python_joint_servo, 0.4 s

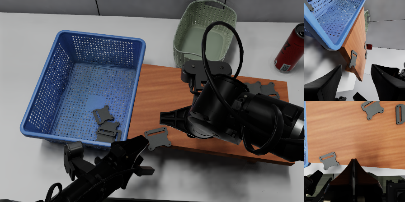R joints 55 92 -70 -18 64 64, 229 -66 185, 32 -1 -95, -2 -100 0, 0. L joints -72 88 -9 -40 -59 -79, 184 46 146, 71 -62 -33, 25 -21 94, 58. Camera -2 11 691, 48 2 -88, 5 -100 0
right.servo_j([0.961, 1.600, -1.227, -0.310, 1.121, 1.111])
right.gripper.move(0.000)
left.servo_j([-1.259, 1.539, -0.154, -0.702, -1.025, -1.385])
left.gripper.move(0.058)

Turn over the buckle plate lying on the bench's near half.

right.servo_j([0.960, 1.600, -1.222, -0.310, 1.121, 1.112])
left.servo_j([-1.265, 1.661, -0.252, -0.750, -1.056, -1.395])
